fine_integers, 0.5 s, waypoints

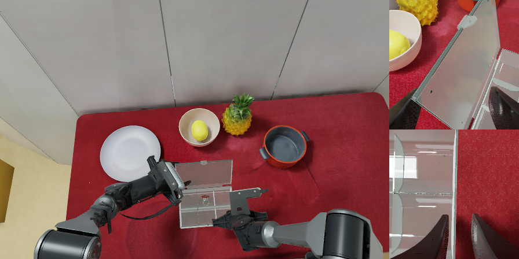R 187 -76 35, 39 -1 -92, 3 -100 3, 21. L 305 89 135, 39 -72 -57, -89 -46 -3, 64. Camera 7 54 1024, 45 -2 -89, -9 -100 -2
18728,-7578,3526,30578,582,6142,2050,30507,8943,13524,20758,-12813,11052,6390

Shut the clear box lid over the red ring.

19039,-10074,8429,30884,1136,6421,3621,28700,9087,13851,20186,-14483,11686,5882
